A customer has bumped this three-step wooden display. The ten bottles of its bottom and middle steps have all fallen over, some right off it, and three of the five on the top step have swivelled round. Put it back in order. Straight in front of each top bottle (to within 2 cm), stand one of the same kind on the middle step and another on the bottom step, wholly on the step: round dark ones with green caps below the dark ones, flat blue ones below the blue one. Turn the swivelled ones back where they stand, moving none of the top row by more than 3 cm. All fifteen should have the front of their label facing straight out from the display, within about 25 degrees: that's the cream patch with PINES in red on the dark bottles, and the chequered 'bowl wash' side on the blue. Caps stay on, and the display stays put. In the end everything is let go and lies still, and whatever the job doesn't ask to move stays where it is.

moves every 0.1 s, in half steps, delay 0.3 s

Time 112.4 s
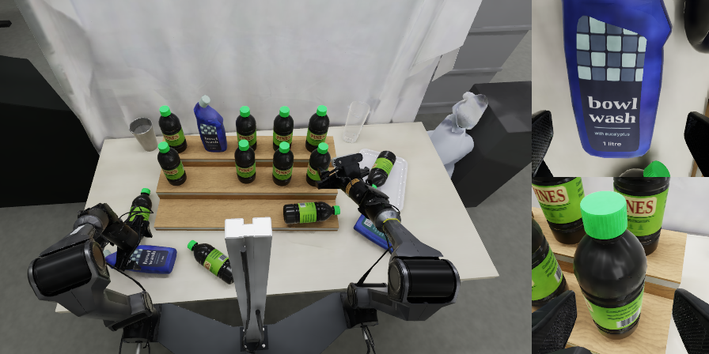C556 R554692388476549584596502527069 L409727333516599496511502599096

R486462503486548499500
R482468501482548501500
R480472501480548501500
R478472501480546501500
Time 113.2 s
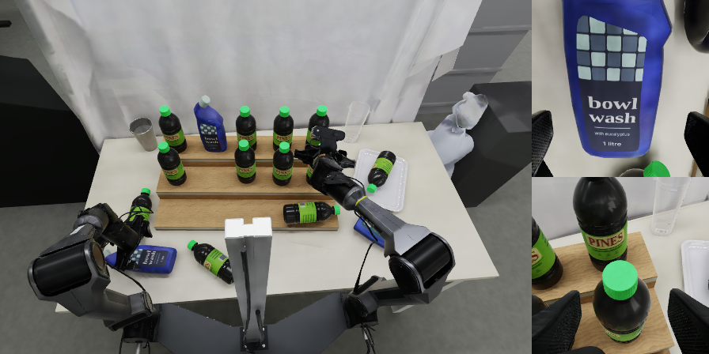C556 R547676391520561576597501474063 L409727333516599496511502599096

R500508496494508500500
R498508498
R498508500
R498506500
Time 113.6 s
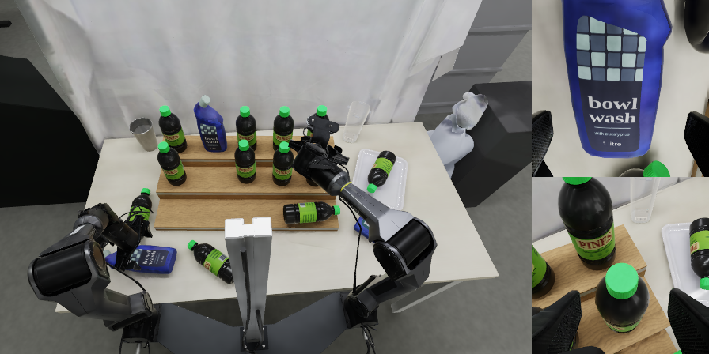C556 R546674391531567568591499459063 L409727333516599496511502599096

R498504500
hold
hold
hold
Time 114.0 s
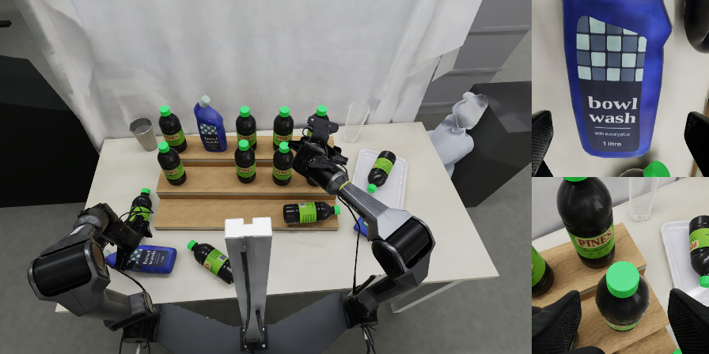C556 R545674391532568567591499458063 L409727333516599496511502599096

hold
R498504508502494500500
R495510514502490500500
R503520522502484500500
R508528529502480500500
R518534533502486498500
R522534535500492498500
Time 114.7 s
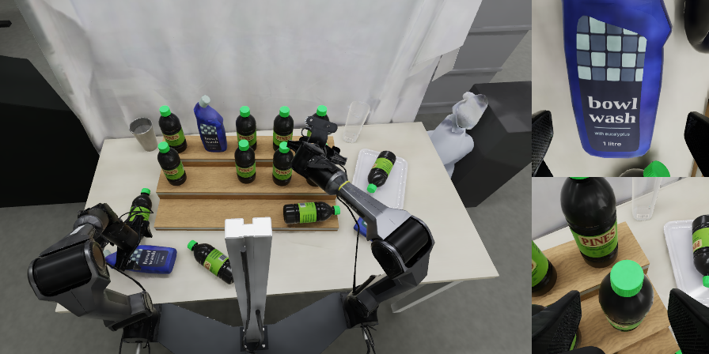C556 R544675392530568567591500460063 L409727333516599496511502599096

R522530531
R521526527
R513516517
R509508511
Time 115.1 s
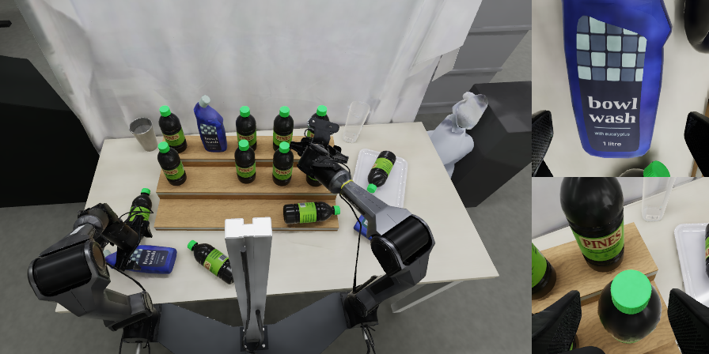C556 R547681397526568569594501465063 L409727333516599496511502599096

R508504506
R508502504
R508502504500498496460
R508502504500498496460
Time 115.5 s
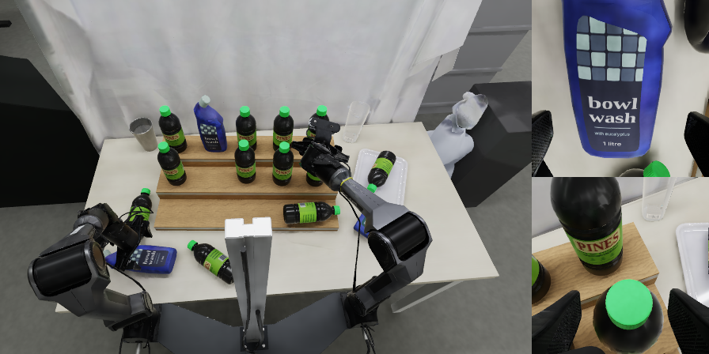C556 R548683399525568569594501465063 L409727333516599496511502599096

R506502502500498496460
R502500502500498498476
R502502500500500498477
R502502500500500500477
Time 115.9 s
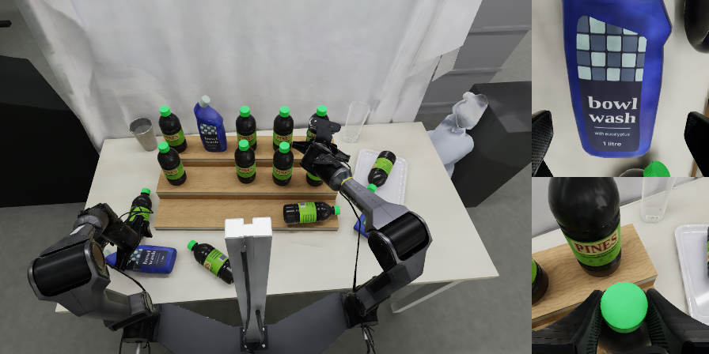C556 R549683399526568569594500465030 L409727333516599496511502599096

hold
R498492502502494500490
R494484506502486500490
R490468507506474500490
